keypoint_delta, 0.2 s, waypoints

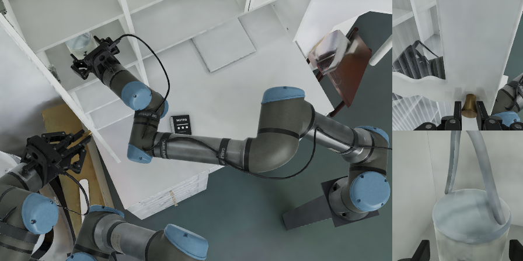R -352 1415 638, -62 38 69, 74 1 67, 87. L -287 1208 295, 54 53 65, 77 0 -64, 20. Camera 2037, 0 97 25, 100 0 0

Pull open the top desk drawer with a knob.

R536494460502510500514514500 L500500500490500509512500490
